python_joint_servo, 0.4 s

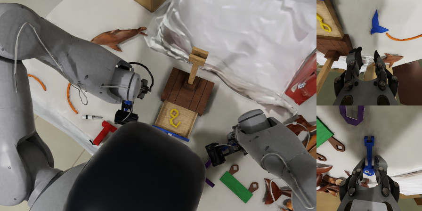R joints 29 -73 -61 -94 -63 -39 2, 396 -165 17, 0 0 -100, 59 81 0, 25. L joints -45 -61 63 -124 83 -35 -14, 357 209 96, 26 4 -97, -31 95 -5, 31. Camera 122 -30 1221, 19 12 -97, 54 -84 0
right.servo_j([0.510, -1.275, -1.065, -1.647, -1.095, -0.672, 0.038])
right.gripper.move(0.025)
left.servo_j([-0.779, -1.057, 1.105, -2.156, 1.444, -0.603, -0.248])
left.gripper.move(0.031)

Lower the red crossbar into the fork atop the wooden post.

right.servo_j([0.538, -1.269, -1.063, -1.668, -1.088, -0.684, 0.038])
right.gripper.move(0.026)
left.gripper.move(0.032)
